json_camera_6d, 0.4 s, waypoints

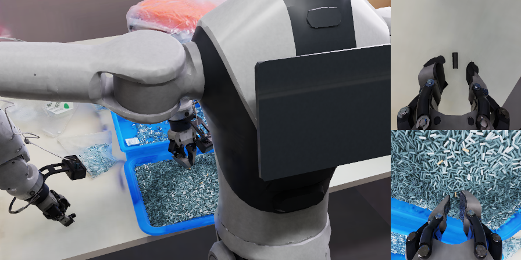R -21 94 1347, 16 90 41, -76 38 -53, 16. L -327 217 1216, 34 59 73, 59 47 -65, 34. Camera 902, 0 -81 -58
{"right": {"position": [-0.021, 0.094, 1.347], "rotation": [0.625, 0.223, -0.748, -0.763, 0.377, -0.525], "gripper": 0.016}, "left": {"position": [-0.327, 0.217, 1.216], "rotation": [0.731, -0.657, 0.185, 0.591, 0.473, -0.654], "gripper": 0.034}}

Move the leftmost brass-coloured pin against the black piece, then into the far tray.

{"right": {"position": [-0.021, 0.098, 1.349], "rotation": [0.628, 0.221, -0.746, -0.761, 0.378, -0.527], "gripper": 0.015}, "left": {"position": [-0.326, 0.218, 1.217], "rotation": [0.731, -0.657, 0.183, 0.590, 0.474, -0.654], "gripper": 0.034}}
